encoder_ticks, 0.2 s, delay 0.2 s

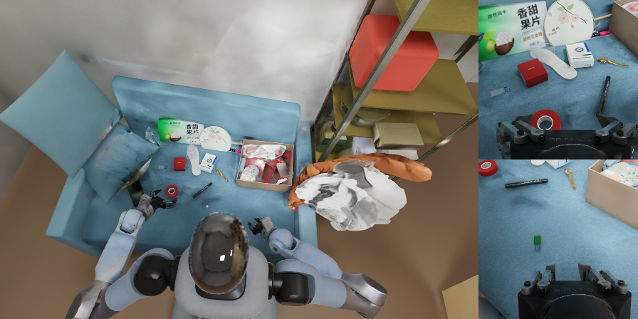R joints -63 30 -12 134 59 -42 29, 324 -99 104, 50 37 -78, 61 -80 0, 35. L joints 92 -44 -47 -115 -33 33 18, 429 344 122, 72 -26 -64, -38 -93 -5, 98. Camera -105 -42 1425, 51 2 -86, 8 -100 2
1337,2387,1915,3577,2715,1576,2376,35,3099,1544,1509,738,1667,2426,2250,98

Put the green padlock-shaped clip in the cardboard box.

1743,2468,1521,3518,2926,1575,2576,34,3056,1663,1560,812,1611,2438,2278,98
